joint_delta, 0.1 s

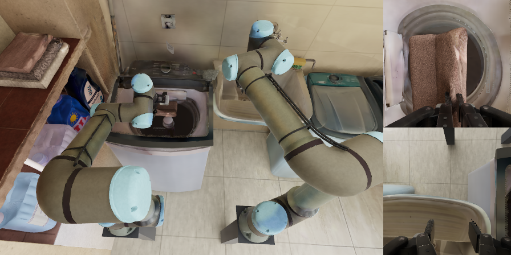R joints -66 -94 -86 -93 85 24, 529 -249 330, 0 -9 -100, 0 100 -9, 51. L joints -86 -85 -123 -45 89 274, 493 200 190, 30 0 -95, -95 0 -30, 9. Camera -138 5 1059, 53 0 -85, 4 -100 2

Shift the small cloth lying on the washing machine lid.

R500500500500500500499 L503515459591493501491
